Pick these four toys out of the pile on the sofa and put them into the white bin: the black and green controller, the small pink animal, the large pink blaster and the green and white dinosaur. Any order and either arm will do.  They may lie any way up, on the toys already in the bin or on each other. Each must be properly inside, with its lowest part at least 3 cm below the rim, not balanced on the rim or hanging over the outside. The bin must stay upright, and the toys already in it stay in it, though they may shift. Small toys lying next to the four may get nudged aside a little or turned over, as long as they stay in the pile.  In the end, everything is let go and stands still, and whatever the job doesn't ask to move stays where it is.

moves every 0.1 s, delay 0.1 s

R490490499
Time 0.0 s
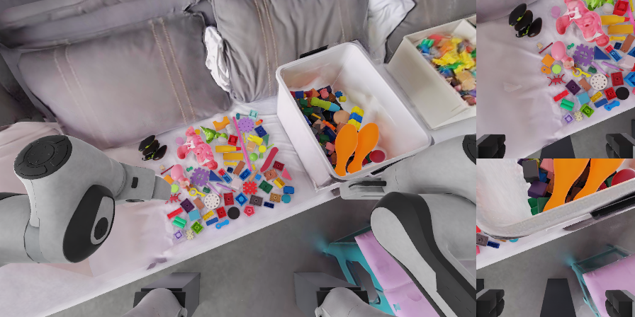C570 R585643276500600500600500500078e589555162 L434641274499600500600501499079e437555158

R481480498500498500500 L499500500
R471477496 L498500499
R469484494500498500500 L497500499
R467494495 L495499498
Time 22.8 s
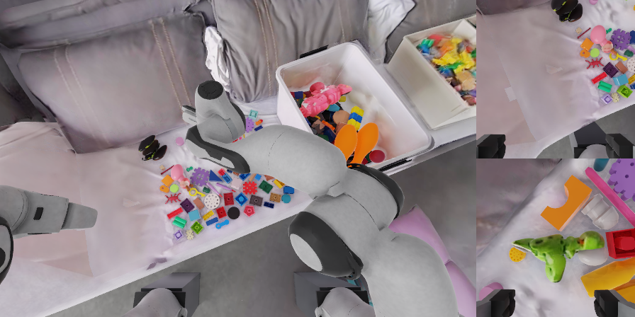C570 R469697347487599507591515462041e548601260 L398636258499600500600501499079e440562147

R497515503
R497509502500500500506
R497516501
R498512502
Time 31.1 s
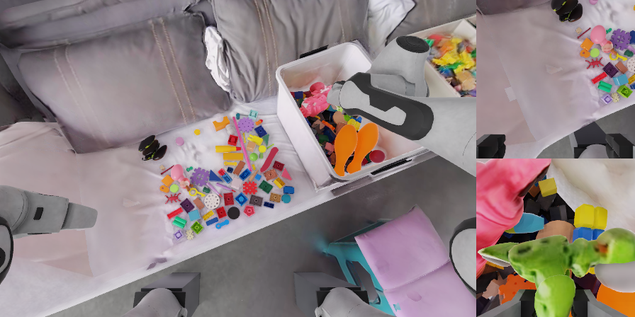C570 R595665352501600500595499468025e590564243 L398636258499600500600501499079e440562147

R500503500
hold
hold
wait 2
R500503499
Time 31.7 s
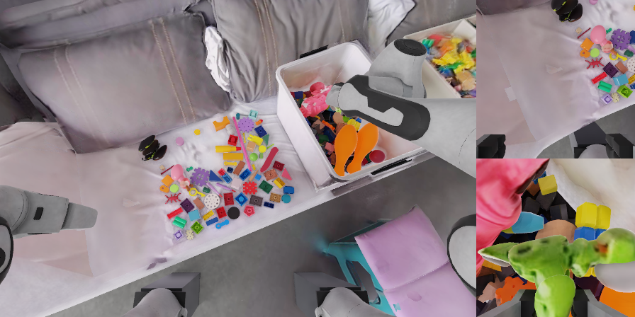C570 R595666352501600501595500468025e590565244 L398636258499600500600501499079e440562147

R500506499
R500508500
R500508501
R500508501
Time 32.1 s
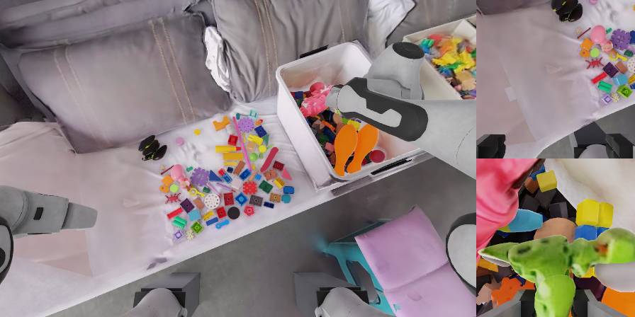C570 R595669352501600501595500468025e590565245 L398636258499600500600501499079e440562147

R499508500
R500500500
R500500500
hold
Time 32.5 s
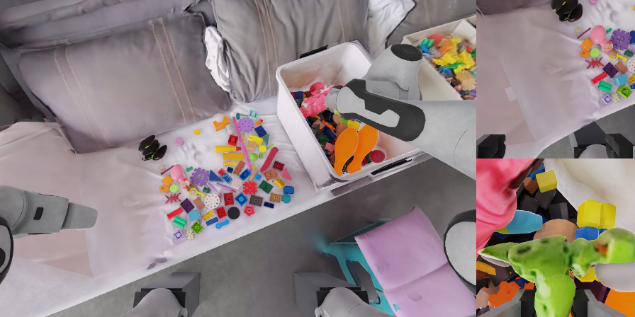C570 R595670352501600501595500468025e590566245 L398636258499600500600501499079e440562147

hold
hold
R500501500500500500540
R500501500500500500540
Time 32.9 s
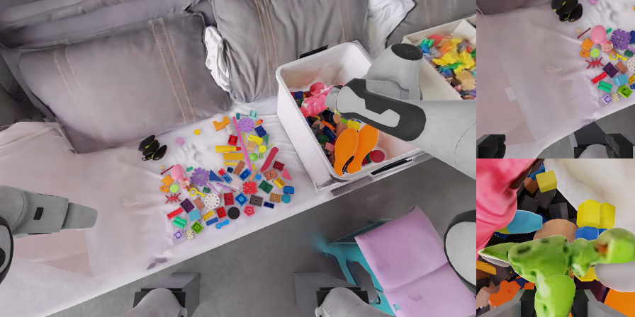C570 R595669352501600501595500468027e590566245 L398636258499600500600501499079e440562147

R500501500500500500540
R500500500500500500521
hold
hold
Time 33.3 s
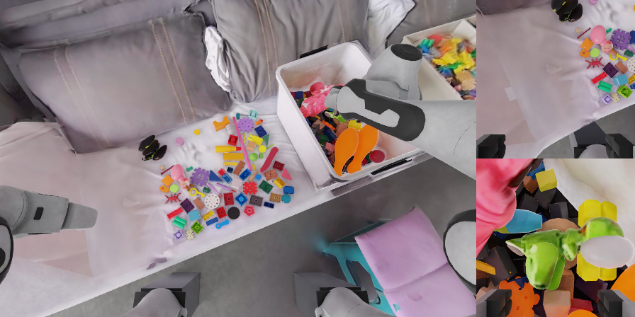C570 R595670352501600501595500468068e590565245 L398636258499600500600501499079e440562147

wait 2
R500485500
R500471500
R496454498
R493450497
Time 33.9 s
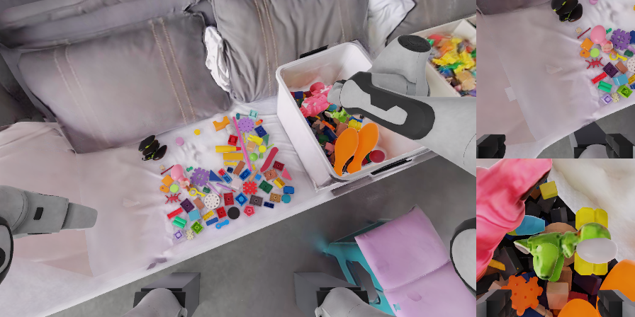C570 R595661352501600501595500468068e590564242 L398636258499600500600501499079e440562147

R483455495
R476461494500499500500
R471474493500498499500
R473482492500498499500
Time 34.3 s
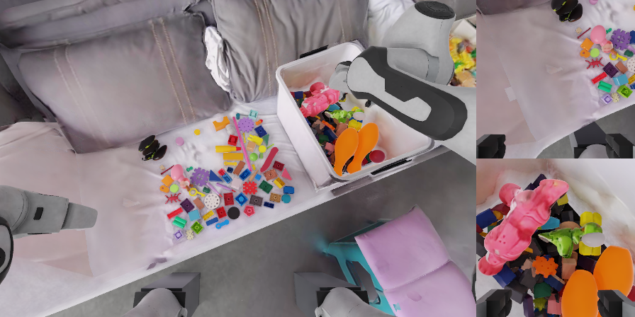C570 R587643350500600502595500470068e588559235 L398636258499600500600501499079e440562147

R472490492499498499500
R470491492499498500500
R469494492500498499500
R470496491500498499500
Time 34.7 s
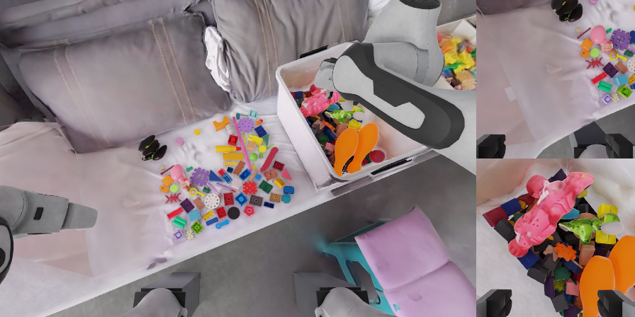C570 R572637347500600501597500474068e585557231 L398636258499600500600501499079e440562147

R470498491500498499500
R469496492
R469496492500498499500
R469497491
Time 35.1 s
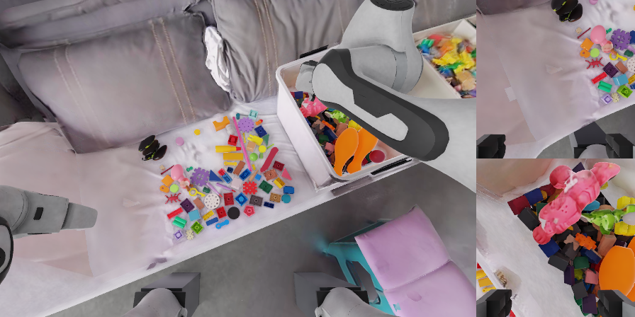C570 R558636343500600501597500477068e583556229 L398636258499600500600501499079e440562147

R470499491500498500500
R470500491
R469501491500498499500
R468502492
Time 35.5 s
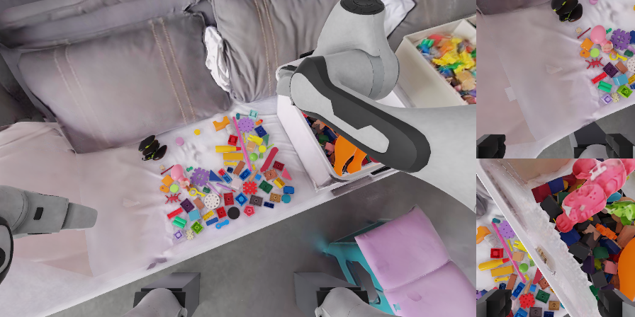C570 R545635339500600501598500481068e580556228 L398636258499600500600501499079e440562147

R469504493500498499500
R470505494
R470505494500498500500
R469506493500498499500
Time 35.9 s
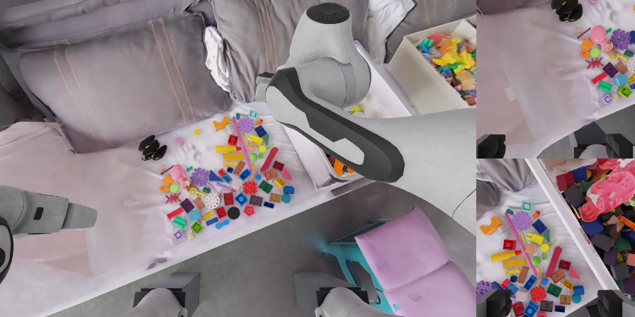C570 R531637335500600501599500484068e577556228 L398636258499600500600501499079e440562147

R469508494501498499500
R469509494501498499500
R470510494500498500500
R471510494
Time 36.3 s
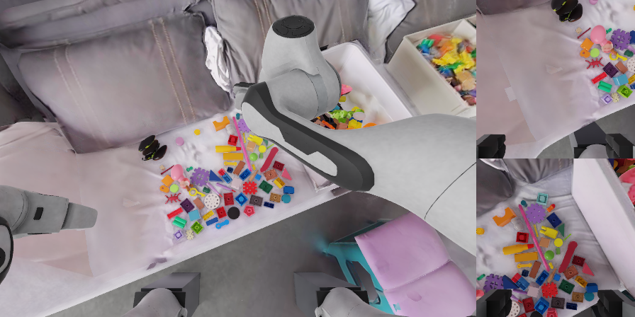C570 R520640332500600501599500488068e574557230 L398636258499600500600501499079e440562147

R471512495500498500500
R470513494501497499500
R471514494
R471514494500499499500
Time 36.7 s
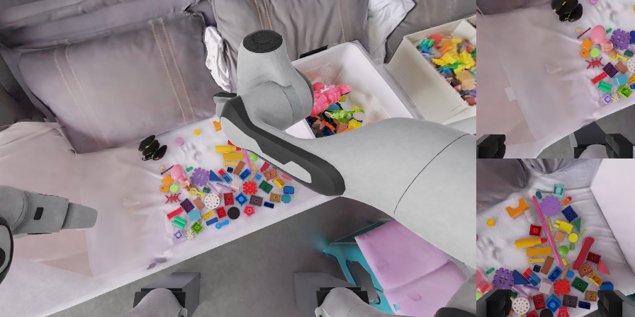C570 R507645329500600501600500491068e570560233 L398636258499600500600501499079e440562147

R472515495500498500500
R472515496500498500500
R472516494501498499500
R471516494501498499500
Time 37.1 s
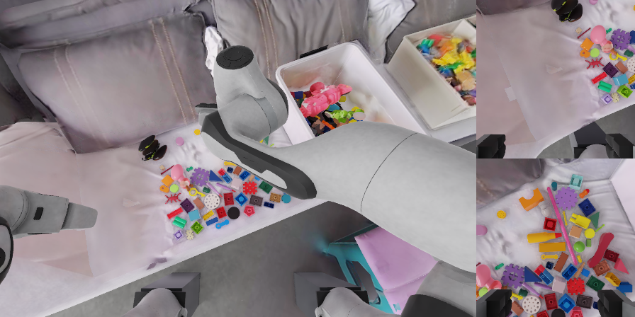C570 R494652325500600501600500495068e565564237 L398636258499600500600501499079e440562147

R471515494501498500500
R472515495500498500500
R473515495
R471515495500498499500
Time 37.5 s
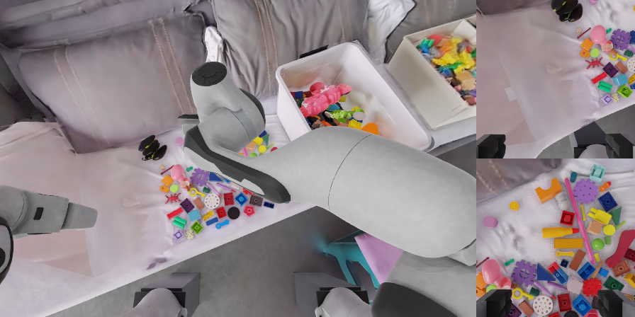C570 R483658322500600501600500498068e560568240 L398636258499600500600501499079e440562147

R471515495
R471515495501498499500
R472515494501498499500
R471515494500498500500
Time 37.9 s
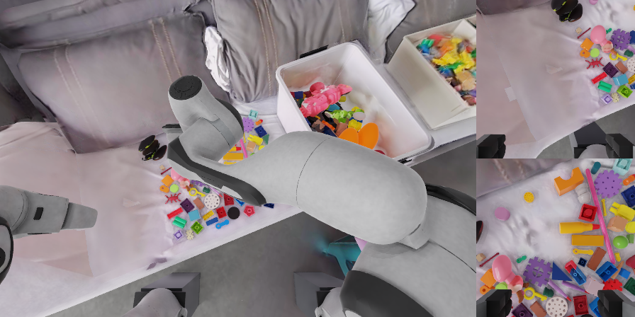C570 R469665319501600501600499502068e553574243 L398636258499600500600501499079e440562147

R471515495
R472516496500498500500
R472515495
R471515494501498499500
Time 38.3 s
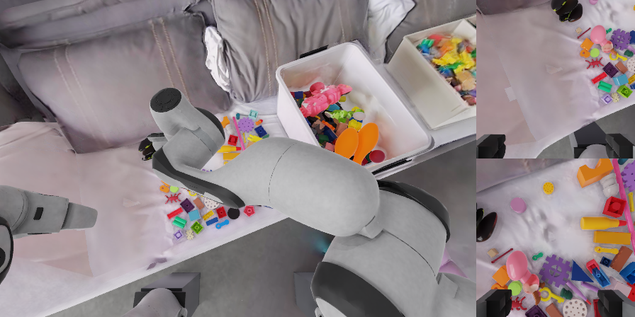C570 R457672316500600500600500505068e546582246 L398636258499600500600501499079e440562147

R472515495501498499500
R472516495500498499500
R474519496
R475521496500498499500
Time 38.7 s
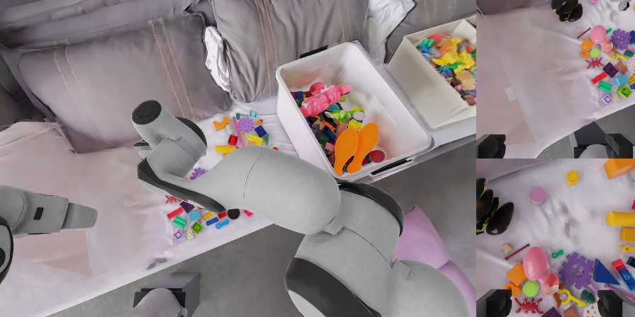C570 R445679313500600500600500509068e539590247 L398636258499600500600501499079e440562147

R486513498
R491512499
R493512500501500500500
R489518498
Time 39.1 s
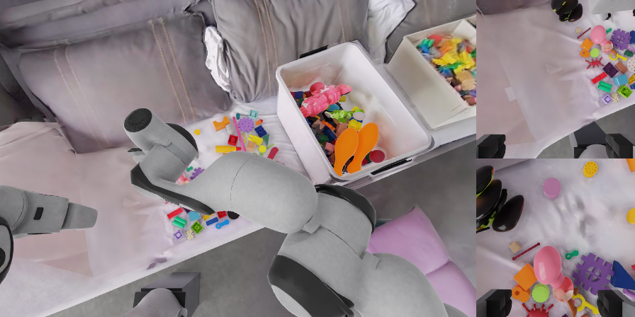C570 R440685311501600500599499511068e535597247 L398636258499600500600501499079e440562147

R492512500
R497507502
R499507501
R498511499
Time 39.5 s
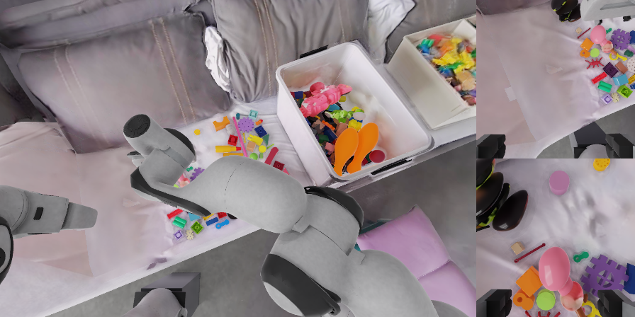C570 R438690311501600501599499511068e533601248 L398636258499600500600501499079e440562147

R497510500
R499507501
R499506501
R498508501
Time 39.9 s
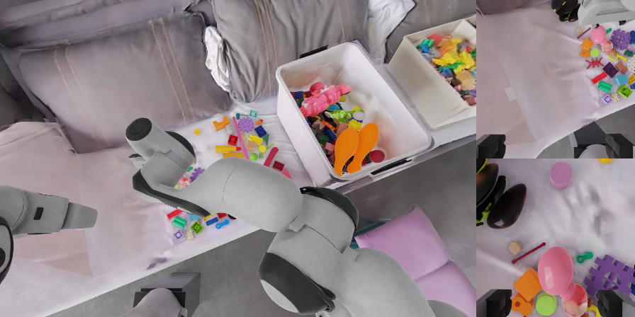C570 R438693311501600500599499511068e532603248 L398636258499600500600501499079e440562147

R498507500
R499504500
hold
hold
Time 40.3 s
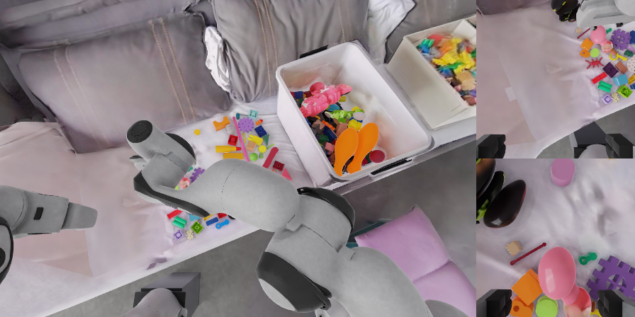C570 R437695311501600501599499511068e532605248 L398636258499600500600501499079e440562147

hold
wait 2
R500511501500499500500
R501523502
R500520502
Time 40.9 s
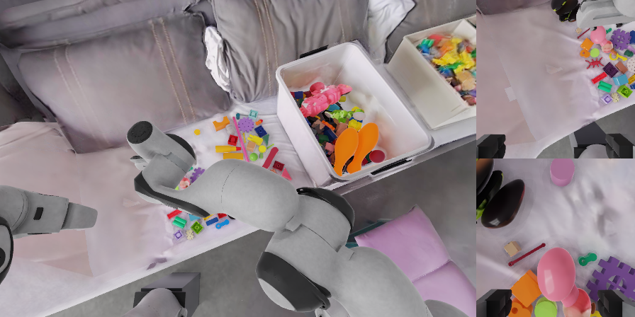C570 R437698311501600501599499511068e531606248 L398636258499600500600501499079e440562147

R499515501
R499510500
R500516500
R500512501
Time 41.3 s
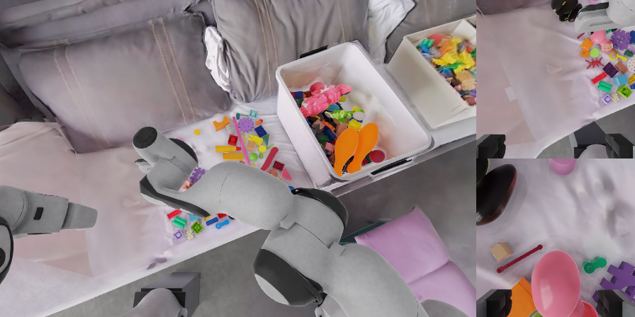C570 R438706311501600501599499511068e530610249 L398636258499600500600501499079e440562147

R499507501
R499505500
R500509500
R500509501
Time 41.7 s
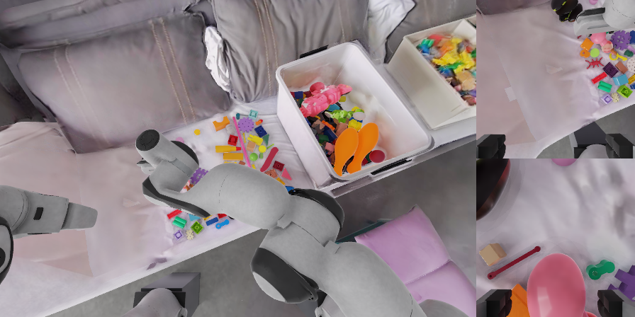C570 R437709311501600501599499511068e530613249 L398636258499600500600501499079e440562147

R500507501
R499507501
R499508500
R499505501
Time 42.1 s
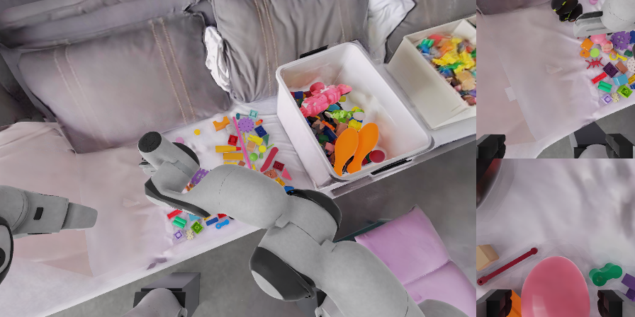C570 R438712311501600501599499511068e529615249 L398636258499600500600501499079e440562147

hold
hold
hold
hold
R500500500500500499460
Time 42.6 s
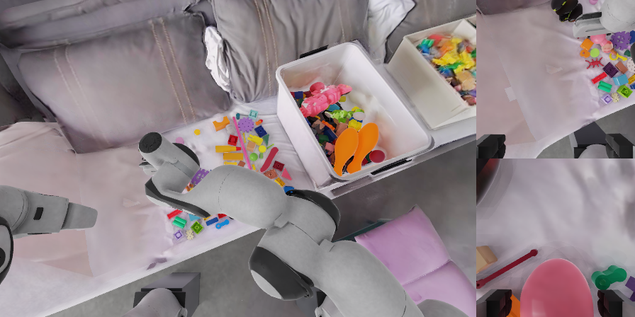C570 R437712311501600501599499511068e529616249 L398636258499600500600501499079e440562147

R500500499500500500460
R500501499500500500460
R500501500500500500460
R501501500500500500460
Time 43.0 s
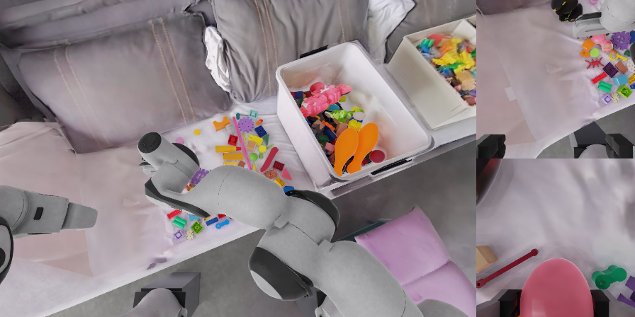C570 R437712311501600501599499512051e529616249 L398636258499600500600501499079e440562147

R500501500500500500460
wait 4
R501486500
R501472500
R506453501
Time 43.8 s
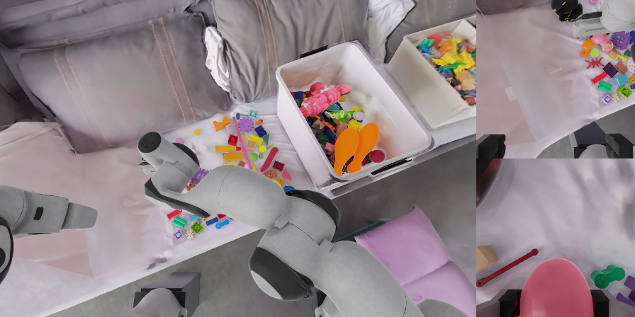C570 R437710311501600502599499512046e530613249 L398636258499600500600501499079e440562147

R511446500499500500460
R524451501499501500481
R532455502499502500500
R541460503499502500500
